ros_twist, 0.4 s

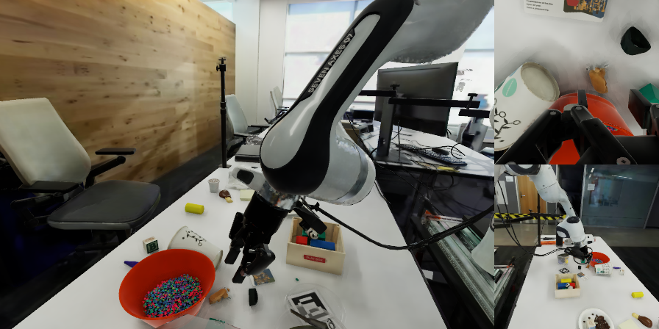R 576 221 73, 38 21 -90, -63 77 -8, 47. Camera 441 585 430, 28 -90 -33, -95 -30 1

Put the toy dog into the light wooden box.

twist: {linear: {x: 0.000, y: 0.001, z: -0.002}, angular: {x: 0.00, y: 0.00, z: 0.00}}
gripper: {position: 0.047}
